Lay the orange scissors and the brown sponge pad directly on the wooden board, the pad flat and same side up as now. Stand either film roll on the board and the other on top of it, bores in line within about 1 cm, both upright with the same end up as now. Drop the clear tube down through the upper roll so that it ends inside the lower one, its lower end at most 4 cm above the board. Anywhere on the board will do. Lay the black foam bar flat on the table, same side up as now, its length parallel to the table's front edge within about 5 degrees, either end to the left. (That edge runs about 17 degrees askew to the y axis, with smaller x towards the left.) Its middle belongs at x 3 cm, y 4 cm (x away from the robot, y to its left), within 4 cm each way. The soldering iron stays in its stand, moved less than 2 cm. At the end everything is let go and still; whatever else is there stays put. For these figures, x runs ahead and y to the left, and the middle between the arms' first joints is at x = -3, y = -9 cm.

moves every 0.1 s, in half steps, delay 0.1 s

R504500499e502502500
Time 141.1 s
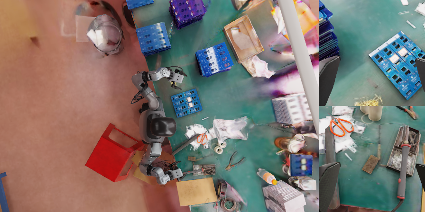C587 R521962158575558531539499408082e458960157 L521945294574560468460500408082e449932299

R514502500506498497500e512504498
R532508499509496495500e522510499
R551512501513494494500e536514497
R565518504517492493500e548514495
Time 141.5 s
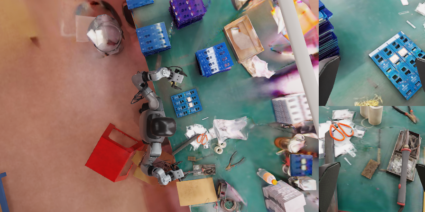C587 R525963158576555535541501409082e461961157 L521945294574560468460500408082e449932299

R578526509519492495500e556514496
R589532517518490497500e564512496
R599538528516486500500e573508499
R603544537512486502500e577504501
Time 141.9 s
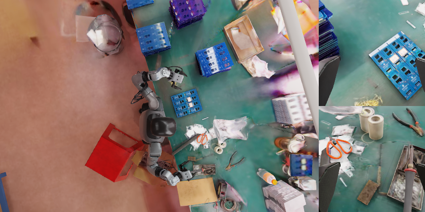C587 R540967160577547544545510411082e471964157 L521945294574560468460500408082e449932299

R604548543507486505500e578498505
R600550548499486506500e578492507
R596548550493486507500e576486509
R588546548487488506500e572482509
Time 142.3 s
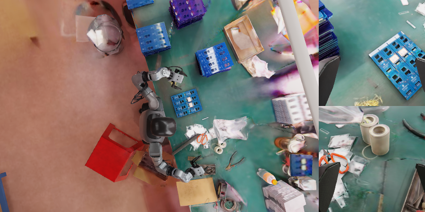C587 R561976169571547553552515416082e487964158 L521945294574560468461499408082e449932299

R579540543482490505500e566478510
R568536534480492503500e558476511
R558526526480494501500e550476511
R547518517480496499500e542478510
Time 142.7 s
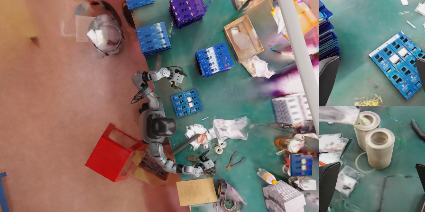C587 R572983175567554552556510418082e497961160 L521945294574560468461499408082e449932299

R536508511484496498500e531480507
R525498504490498498500e521486505
R516490502495498495500e512490502
R512484502497500494500
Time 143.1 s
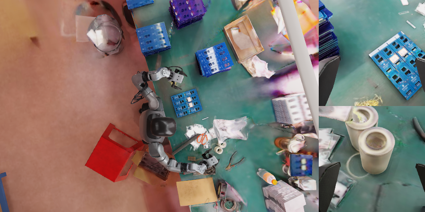C587 R576987176565560548557504418082e502958161 L521945294574560468461499408082e449932299

R511480504499498494500
R511478504499498494500
R511476506501498494500
R511476504501498494500
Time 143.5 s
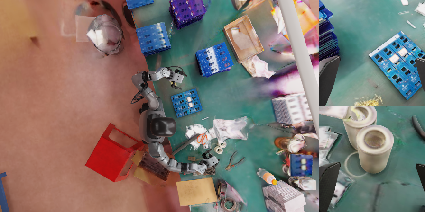C587 R577987176565560547557503418082e502958161 L521945294574560468461499408082e449932299

R507484503
R504490501
R502492502
R502494502
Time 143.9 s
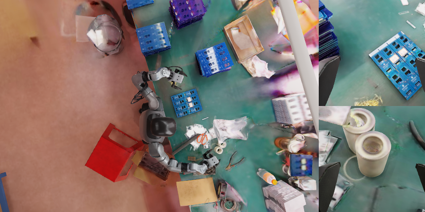C587 R578986176566559547557502418082e503958161 L521945294574560468461499408082e449932299

R500496502
hold
hold
hold
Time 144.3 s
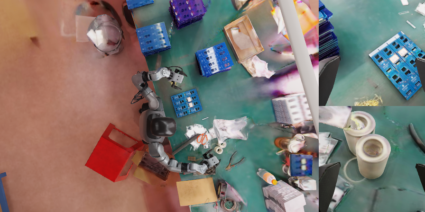C587 R578985176566559547557502418082e503958161 L521945294574560468461499408082e449932299

hold
R507506507500500500487
R515510516500500500487
R519516521498500500493
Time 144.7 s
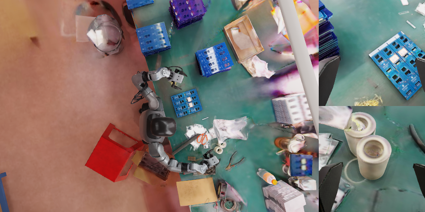C587 R579985177566558548557502418073e503958162 L521945294574560468461499408082e449932299

R520522523
R512518512
R512520510
R516522512
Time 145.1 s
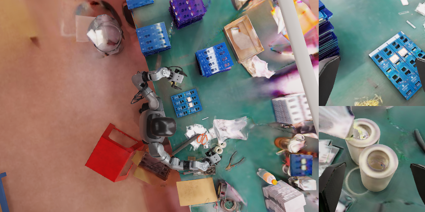C587 R581987181566558548557502418069e506958165 L521945294574560468461499408082e449932299

R520526515
R520530513
R514524510
R507518507
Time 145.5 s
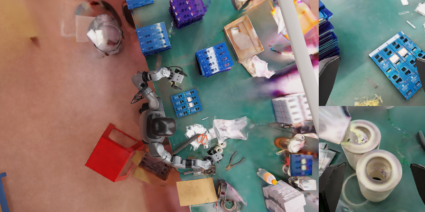C587 R585990183566558548557502418069e509957168 L521945294574560468461499408082e449932299

R505514505
R503510508
R503508506
R501506506498498500460
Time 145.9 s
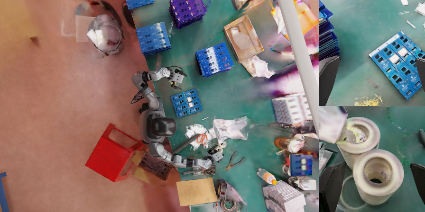C587 R586991183566558547557502418069e510957169 L521945294574560468461499408082e449932299

R499506506498498500460
R499504508498498500460
R499504506498498500460
R499504504498498500460
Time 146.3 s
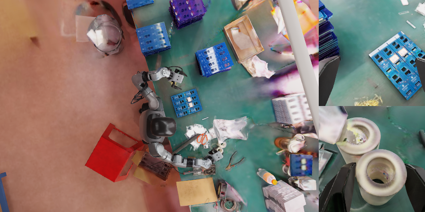C587 R586991183566558547557502418048e510957169 L521945294574560468461499408082e449932299

R499504504498498502460
R496502499
R495500495
R492488489
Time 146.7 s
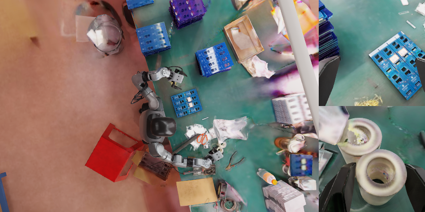C587 R586991184566558547558501418048e510957169 L521945294574560468461499408082e449932299

R492478485
R494478487
R499470496
R501464496
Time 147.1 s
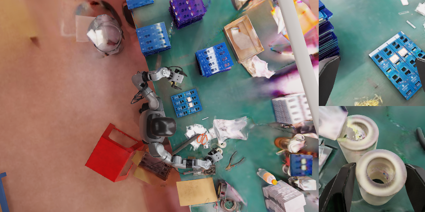C587 R585989182565560546557501418048e509956167 L521945294574560468461499408082e449932299

R501458496
R504454497
R504450499503500495490
R504458499
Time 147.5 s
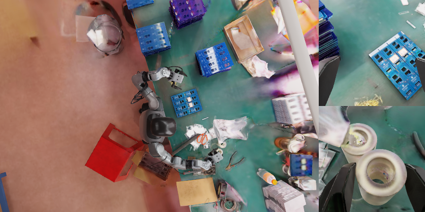C587 R584985181565561546557501418048e509955166 L521945294574560468461499408082e449932299

R504458497
R504456497
R504452497
R504452497
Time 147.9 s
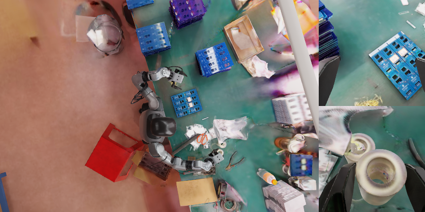C587 R584980181565561546557501418048e510953165 L521945294574560468461499408082e449932299

R504452497
R504458497
R502472498
R502480498
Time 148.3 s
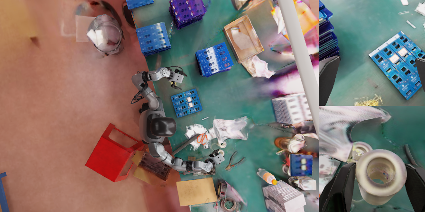C587 R585974181565561546557501418048e511951164 L521945294574560468461499408082e449932299

R504484497
R504486497
R504486497
R504486497
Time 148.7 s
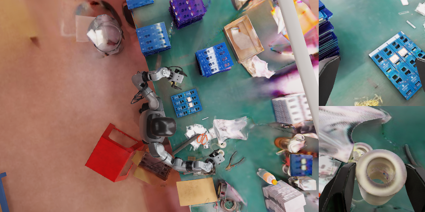C587 R584974181565560546557501418048e511951164 L521945294574560468461499408082e449932299

R504488497
R502492500
R502496500
hold
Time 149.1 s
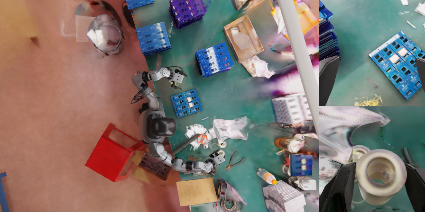C587 R585972181566559547557501418048e511950164 L521945294574560468461499408082e449932299

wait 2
R500504460502516500490e490500489
R491512358505552503490e468496464
R463514241505594505490e440486438
R421502176503618504490e423474429
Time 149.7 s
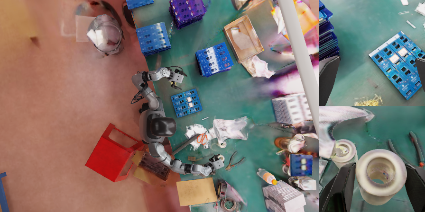C587 R584973166573559534541502409048e508950160 L521945294574560468461499408082e449932299

R436494287502578500490e447482455
R428480329501566496490e457478468
R436482368500552498490e466480477
R449488402498538500490e475486483
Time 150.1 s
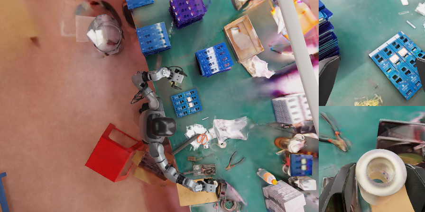C587 R572971125580559492490500401048e498946152 L521945294574560468461499408082e449932299

R479500471502514500490
R490508489
R491510495
R493510497
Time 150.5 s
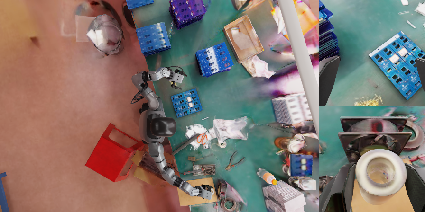C587 R568969117580558484479501402048e496945150 L521945294574560468461499408082e449932299

R493508497
R496506499
R498504498
R498504498
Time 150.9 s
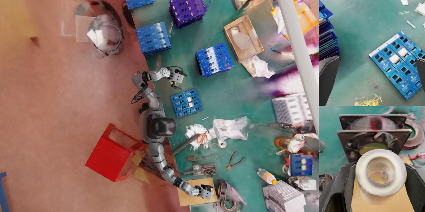C587 R567970117579559483479501402048e495945150 L521945294574560468461499408082e449932299

R498502498
hold
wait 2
R500512500
R500524500
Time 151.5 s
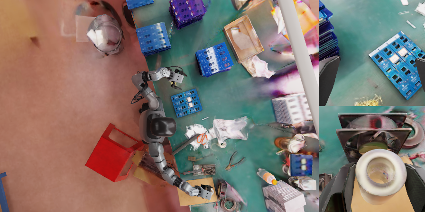C587 R567971117579559483479501402048e495945150 L521945294574560468461499408082e449932299

R500532500
R500532498
R498532498
R497530496
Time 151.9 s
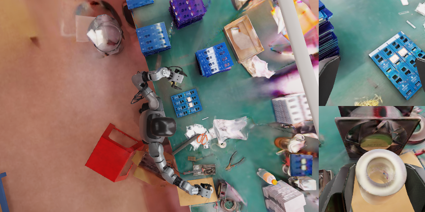C587 R567976118579559484479501402048e495948151 L521945294574560468461499408082e449932299

R497524496
R499524496
R499528496
R497534496
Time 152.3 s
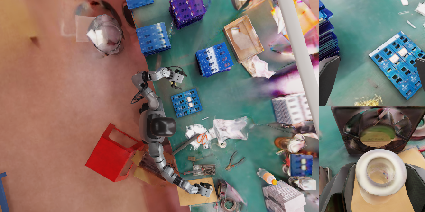C587 R567981118580558484479502402048e494950151 L521945294574560468461499408082e449932299

R497536496
R498536498
R498536498
R498528500
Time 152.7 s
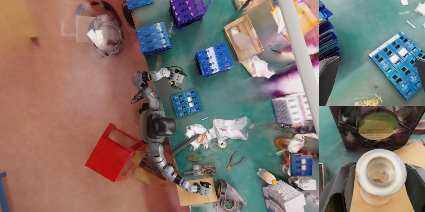C587 R567986118580558484479502402047e495952153 L521945294574560468461499408082e449932299

R496520499
R498516498
R498512500
R498510500
